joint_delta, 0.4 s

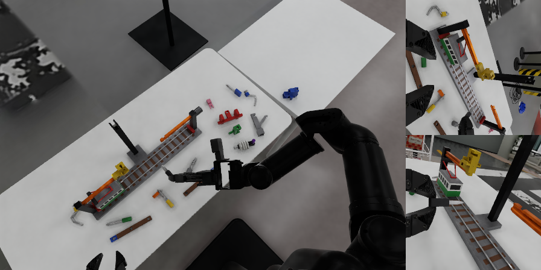R joints 117 -126 -63 -113 -136 -33 5, 480 -63 117, 69 60 -41, -4 -53 -85, 13. L joints -42 104 -70 -142 81 10 8, 394 227 270, 67 -49 -56, -59 -81 1, 38. Camera 242 6 1053, 28 -27 -92, -69 -72 0

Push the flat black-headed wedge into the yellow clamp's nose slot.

R564424442559419492620487 L500500500500500500500501
